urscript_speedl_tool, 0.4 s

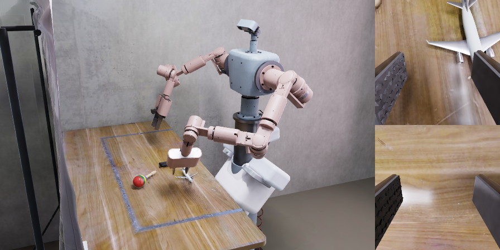R -192 731 1987, -34 93 -12, -33 0 94, 62. L -38 803 1542, -15 80 59, 98 4 20, 57. Camera 873, 0 34 94, 100 0 0

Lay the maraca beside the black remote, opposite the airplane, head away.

speedl(in_tool([0.000, 0.000, 0.000, 0.00, 0.00, 0.00]), a=5) # right
rq_move(62) # right
speedl(in_tool([0.088, -0.240, 0.025, 0.24, -0.85, 1.36]), a=5) # left
rq_move(82) # left
